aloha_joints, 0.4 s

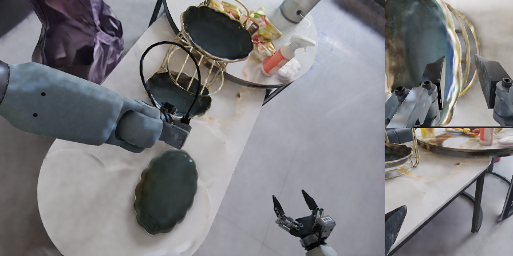R joints -103 48 83 111 45 -24 -46, 420 -448 138, 88 37 -29, 39 -92 2, 101. L joints -51 -71 95 -102 -66 36 -2, 563 -87 74, 56 -35 -75, -79 6 -62, 29. Camera 145 65 842, 45 -25 -86, 17 -92 35
[-0.888, -1.242, 1.650, -1.778, -1.155, 0.634, -0.035, 0.28, -1.789, 0.838, 1.457, 1.946, 0.783, -0.412, -0.802, 1.00]

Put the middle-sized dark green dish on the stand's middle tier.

[-0.896, -1.311, 1.726, -1.714, -1.201, 0.566, -0.058, 0.29, -1.789, 0.838, 1.457, 1.946, 0.783, -0.412, -0.802, 1.00]
